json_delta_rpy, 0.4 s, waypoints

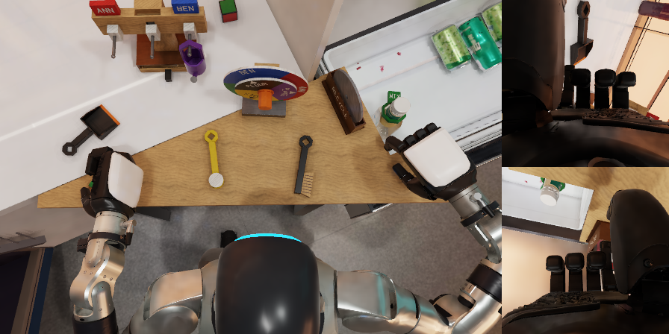R 244 -257 78, 16 57 -81, 73 48 49, 34, tips -65 75 186, -70 127 192, -56 85 122, -74 95 116, -93 101 109. L 220 326 54, 41 51 -76, -80 59 -3, 77, tips -25 -46 201, -26 -143 207, -29 -83 134, -49 -87 131, -70 -93 128. Camera 81 27 878, 18 0 -98, -1 -100 0

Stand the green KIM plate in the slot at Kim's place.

{"right": {"position": {"x": -0.1, "y": 0.1, "z": -0.2}, "grip": 0.36, "thumb": {"thumb_x": 0.1, "thumb_y": 0.4, "thumb_z": -0.1}, "index": {"index_x": 0.1, "index_y": -0.6, "index_z": -0.3}}, "left": {"position": {"x": -16.9, "y": 5.2, "z": -2.1}, "rotation": {"roll": 0.6, "pitch": 1.1, "yaw": 1.6}, "grip": 0.75, "thumb": {"thumb_x": 0.0, "thumb_y": 0.1, "thumb_z": 0.0}, "index": {"index_x": 0.0, "index_y": -0.1, "index_z": 0.0}}}
